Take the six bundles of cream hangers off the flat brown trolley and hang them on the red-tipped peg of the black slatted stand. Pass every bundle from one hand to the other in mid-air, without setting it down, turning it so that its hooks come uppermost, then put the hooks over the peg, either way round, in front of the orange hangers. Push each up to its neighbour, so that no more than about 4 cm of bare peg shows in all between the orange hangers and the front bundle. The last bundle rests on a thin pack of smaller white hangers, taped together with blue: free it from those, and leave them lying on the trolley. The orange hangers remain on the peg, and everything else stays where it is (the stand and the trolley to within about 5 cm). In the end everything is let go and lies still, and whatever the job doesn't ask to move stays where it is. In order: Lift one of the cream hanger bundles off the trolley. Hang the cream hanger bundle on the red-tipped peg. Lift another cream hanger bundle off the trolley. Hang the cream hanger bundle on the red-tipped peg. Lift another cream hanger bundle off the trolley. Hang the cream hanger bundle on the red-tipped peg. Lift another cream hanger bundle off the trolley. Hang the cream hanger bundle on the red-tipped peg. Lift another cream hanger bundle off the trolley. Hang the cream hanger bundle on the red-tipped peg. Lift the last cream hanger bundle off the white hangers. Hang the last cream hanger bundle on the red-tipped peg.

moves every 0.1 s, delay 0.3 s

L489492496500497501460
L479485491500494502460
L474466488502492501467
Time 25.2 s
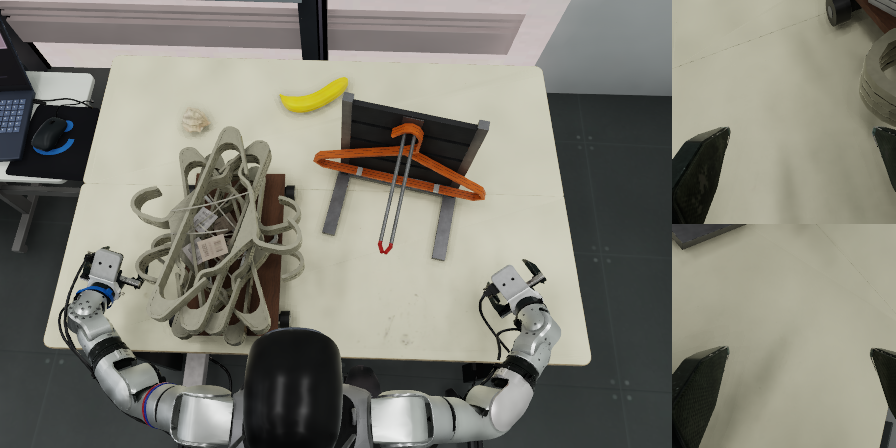C568 R593753328492560580576452544082e567715257 L393751335510550586594522476082e419717264

L476450489504492499486
L495437496504496494495
L514433503503499491500
L534438509500501489500
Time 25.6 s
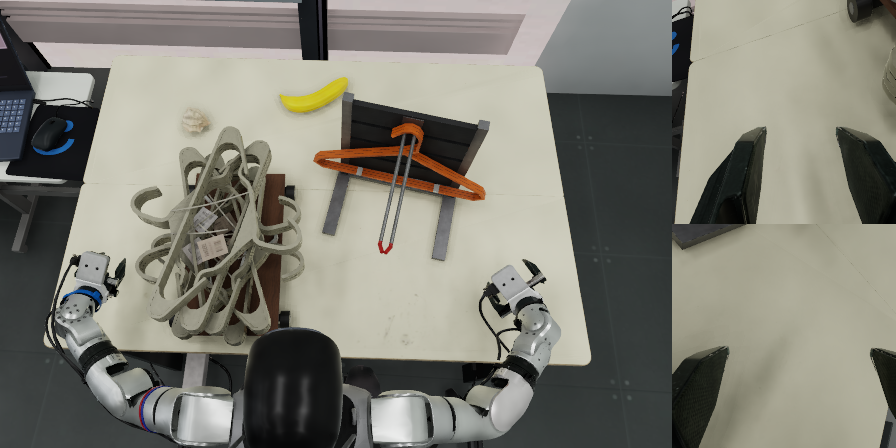C568 R593753328492560580576452544082e567715257 L385739331502550587596524484036e416713261

L544445512497502490500
L551453513495501491500
L553457512494500492500
L556466507492500492500
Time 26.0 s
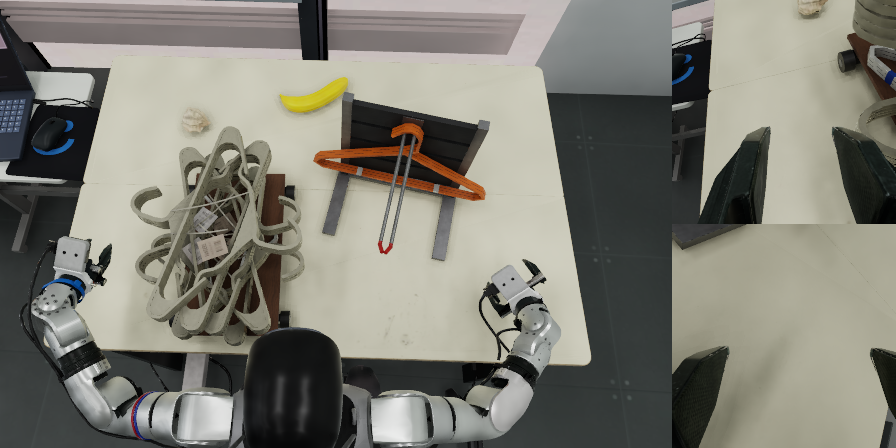C568 R593753328492560580576452544082e567715257 L396718334509550586597514482036e413706261

L556471503490499493500
L555484500488501495500
L553494499487502497500
L548506498486504498500
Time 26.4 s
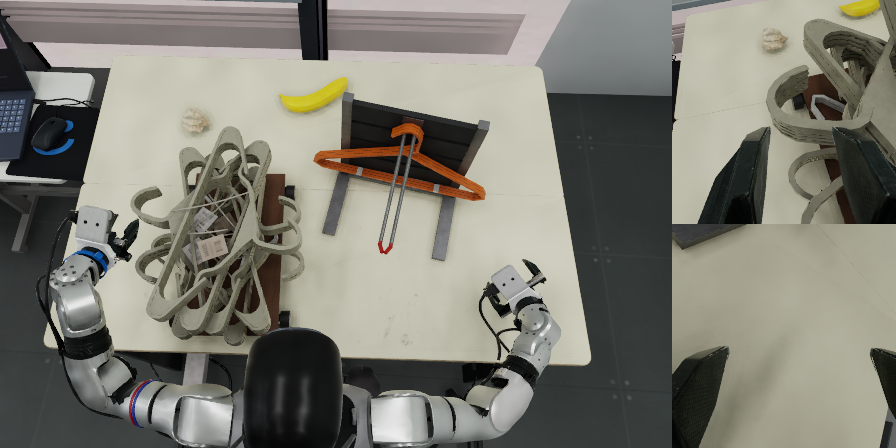C568 R593753328492560580576452544082e567715257 L417702338515552584598505480036e413699268

L547506499487506498500
L529506499491504498500
L513506498494502499500
L501505499497500499500
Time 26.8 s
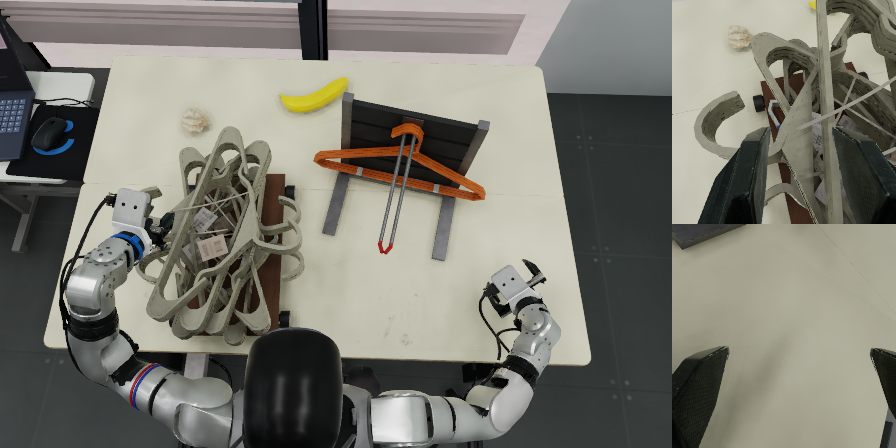C568 R593753328492560580576452544082e567715257 L431701339517561577597503476036e415694275

hold
L498498501
L497498501
L498498501
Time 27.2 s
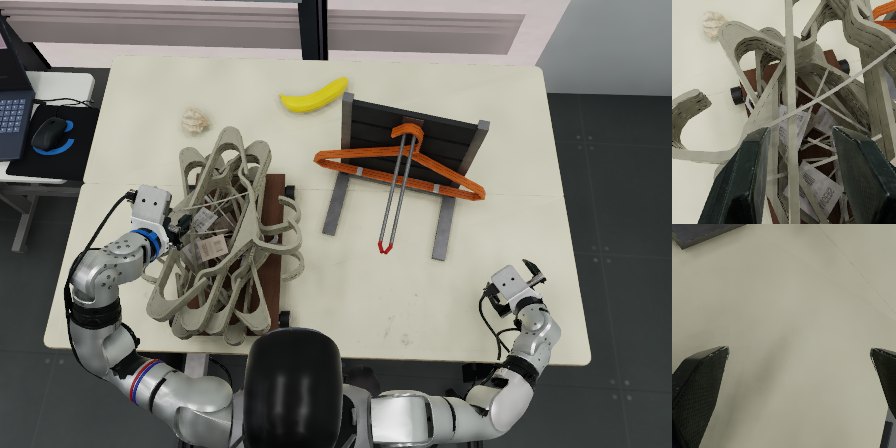C568 R593753328492560580576452544082e567715257 L435702338520565573596501473036e416692277

hold
hold
hold
hold
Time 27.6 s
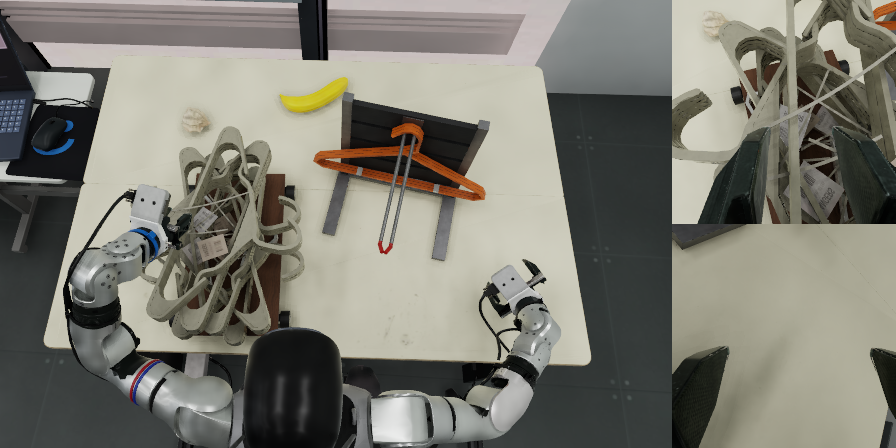C568 R593753328492560580576452544082e567715257 L434702338519565574597501474036e416692277

L500506500498500501500
L500512501496500501500
L500521503494500502500
L500527504492500502500e500499499
L500528504493499502500e498498496
L500526503494499501500
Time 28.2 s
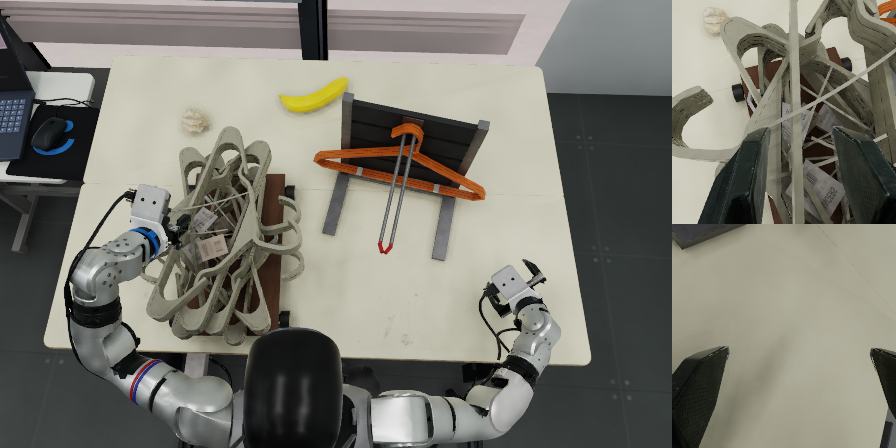C568 R593753328492560580576452544082e567715257 L434705339519567571597501474036e416692277

L504520503496501499500
L503514502
L501509502499500500464
L502505501500500500464e499497497
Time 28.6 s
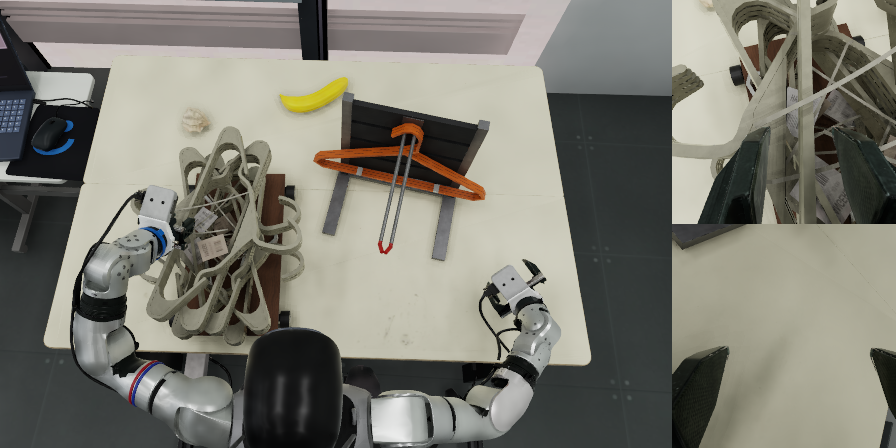C568 R593753328492560580576452544082e567715257 L434713340517573566597501475036e415692276

L502502501500500500478e499496498
L502501500500500500495
L503501500500501500495
L502501500500501499495
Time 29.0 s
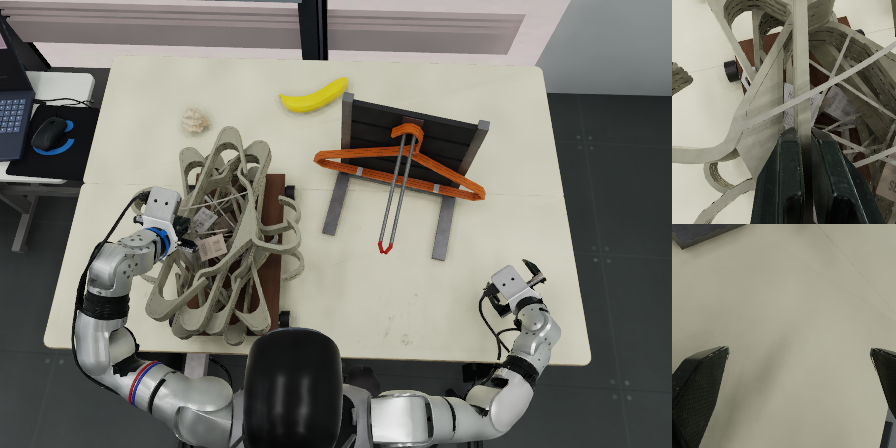C568 R593753328492560580576452544082e567715257 L434715340516573566597501475005e415692276

R500500500500500500460 L502488503
R500499500500500500460 L501475506
R490488502508495499465 L504471506501501495495
R480476504515490498484 L506478503502502490495
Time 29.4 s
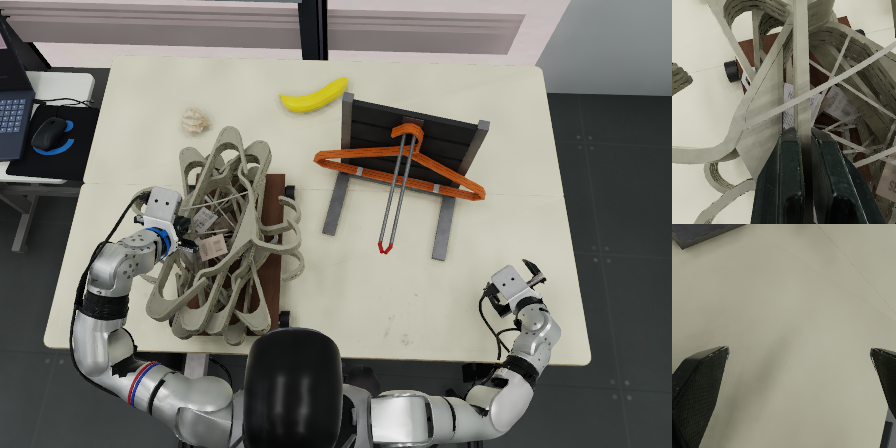C568 R593753328492560580576452544059e567715256 L435713341517573566596501474005e416690277

R469463507523486497494 L514487500501506487495e499488495
R465456509526485497500 L522484500502509485495e499488495
R463453506527485497500 L530486499501512483495
R462451504527485497500 L537492496498515482495
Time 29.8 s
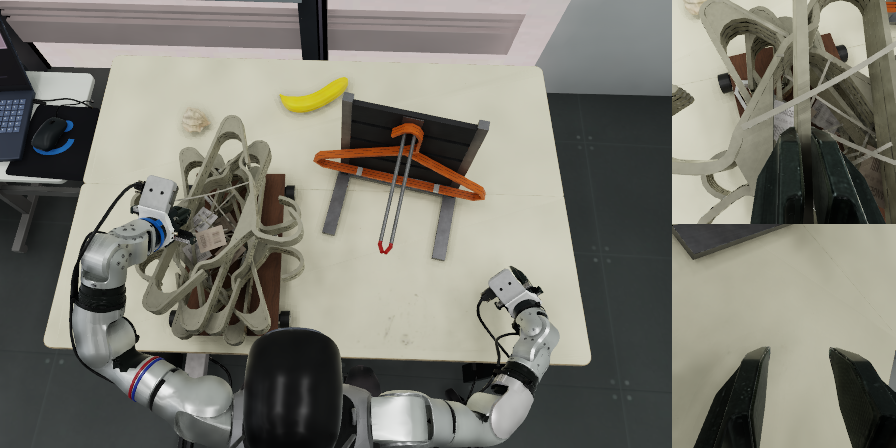C568 R588748328487551585571445544034e567716252 L437707341525572565595493471005e417687279

R461450500527485496500 L538491495498516482495
R460449498527486496500 L539490495498516482495
R460449495526486496500 L539490494498515483495
R459450493526486496500 L540489492497515483495
